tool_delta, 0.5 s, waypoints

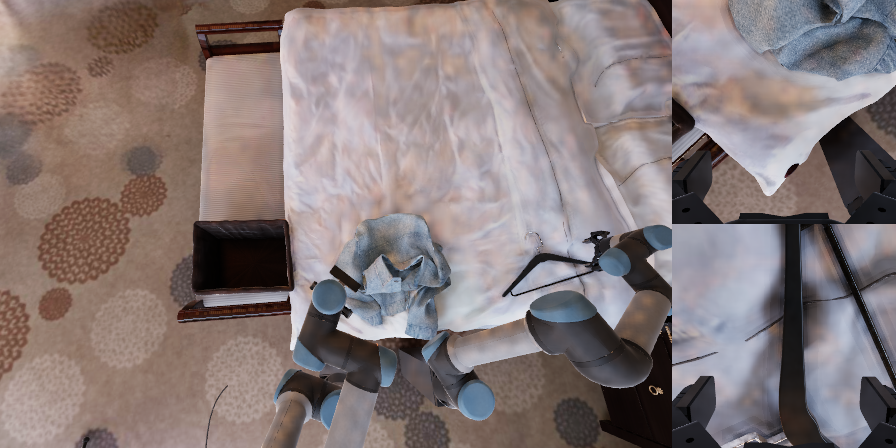R 974 1138 226, 5 100 2, -19 3 -98, 85. L -14 960 42, 0 100 1, 79 1 -61, 85. Camera 1286, 0 96 29, 100 0 0

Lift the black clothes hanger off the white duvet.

R500507606499497500500 L500500500
